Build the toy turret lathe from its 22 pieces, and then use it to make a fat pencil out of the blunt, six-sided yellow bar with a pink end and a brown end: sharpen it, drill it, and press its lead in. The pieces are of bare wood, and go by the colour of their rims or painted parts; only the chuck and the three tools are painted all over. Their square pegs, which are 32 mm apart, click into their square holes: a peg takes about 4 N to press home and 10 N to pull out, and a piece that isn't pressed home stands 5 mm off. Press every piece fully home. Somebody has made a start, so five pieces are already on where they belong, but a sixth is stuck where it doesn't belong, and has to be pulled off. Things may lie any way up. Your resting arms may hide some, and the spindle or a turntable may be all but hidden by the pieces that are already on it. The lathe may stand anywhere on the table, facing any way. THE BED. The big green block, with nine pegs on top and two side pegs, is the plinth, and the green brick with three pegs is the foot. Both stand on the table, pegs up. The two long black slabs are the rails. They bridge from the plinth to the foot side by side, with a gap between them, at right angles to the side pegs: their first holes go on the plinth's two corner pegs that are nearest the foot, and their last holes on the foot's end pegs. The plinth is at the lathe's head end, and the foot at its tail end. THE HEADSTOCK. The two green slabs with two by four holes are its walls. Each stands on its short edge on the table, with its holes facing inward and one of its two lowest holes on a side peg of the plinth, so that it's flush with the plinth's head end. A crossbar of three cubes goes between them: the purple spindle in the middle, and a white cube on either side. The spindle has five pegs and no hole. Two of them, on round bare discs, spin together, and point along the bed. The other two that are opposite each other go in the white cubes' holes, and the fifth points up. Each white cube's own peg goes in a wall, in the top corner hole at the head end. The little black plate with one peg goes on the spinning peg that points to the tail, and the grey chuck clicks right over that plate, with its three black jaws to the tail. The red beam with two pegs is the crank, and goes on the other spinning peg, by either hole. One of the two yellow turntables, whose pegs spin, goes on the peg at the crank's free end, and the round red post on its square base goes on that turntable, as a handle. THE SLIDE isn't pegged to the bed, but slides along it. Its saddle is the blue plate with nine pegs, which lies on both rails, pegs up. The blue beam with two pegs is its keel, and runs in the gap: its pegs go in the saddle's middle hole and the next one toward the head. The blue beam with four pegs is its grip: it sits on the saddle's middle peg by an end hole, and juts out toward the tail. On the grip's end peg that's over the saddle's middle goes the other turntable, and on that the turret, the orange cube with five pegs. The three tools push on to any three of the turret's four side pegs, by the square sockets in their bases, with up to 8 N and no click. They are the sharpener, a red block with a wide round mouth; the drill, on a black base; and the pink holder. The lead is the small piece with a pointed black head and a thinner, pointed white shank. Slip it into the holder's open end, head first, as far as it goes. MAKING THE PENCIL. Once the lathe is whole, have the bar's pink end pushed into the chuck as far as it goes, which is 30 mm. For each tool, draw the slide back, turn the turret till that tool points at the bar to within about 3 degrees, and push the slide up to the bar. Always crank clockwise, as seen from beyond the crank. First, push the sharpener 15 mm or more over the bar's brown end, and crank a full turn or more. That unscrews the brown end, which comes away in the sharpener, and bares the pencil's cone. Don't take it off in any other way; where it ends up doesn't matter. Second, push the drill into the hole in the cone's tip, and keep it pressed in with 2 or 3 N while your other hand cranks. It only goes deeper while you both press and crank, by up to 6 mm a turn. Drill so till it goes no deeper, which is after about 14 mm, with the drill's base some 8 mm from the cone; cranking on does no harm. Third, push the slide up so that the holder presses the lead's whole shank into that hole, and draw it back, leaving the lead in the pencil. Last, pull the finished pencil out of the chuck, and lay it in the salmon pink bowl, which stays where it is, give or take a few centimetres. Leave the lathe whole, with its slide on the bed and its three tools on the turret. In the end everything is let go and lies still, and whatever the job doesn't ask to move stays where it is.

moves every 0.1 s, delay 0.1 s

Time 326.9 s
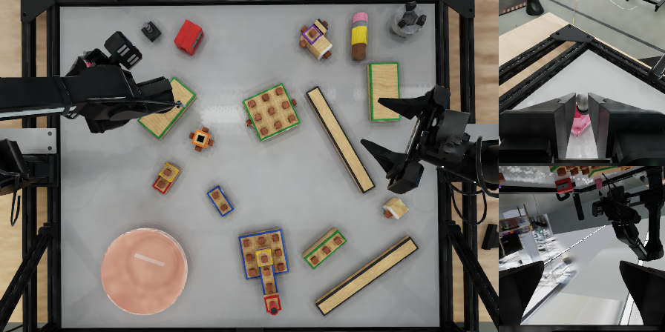C589 R545635274409515540458476413080 L412658306445551566576497565011

L498504501499501502490
L498504501499501502490
L499503501
hold
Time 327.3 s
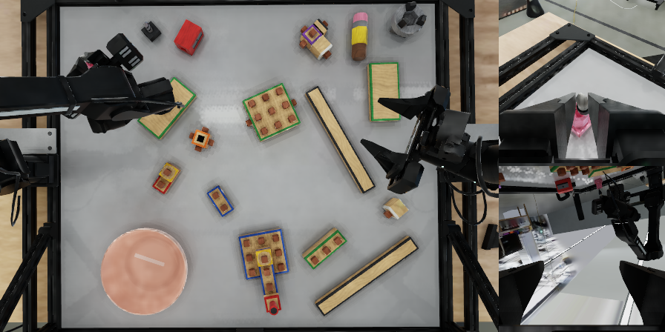C589 R545635274409515540458476413080 L411660306445551566576499565011

hold
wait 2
L500501500499500501490
L500503500499499501490
L500504501
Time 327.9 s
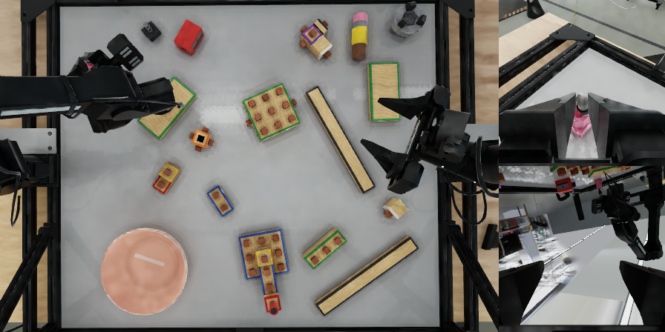C589 R545635274409515540458476413080 L411660306444551566576501565011

L500505501
L500504500
L500505499
L500507499
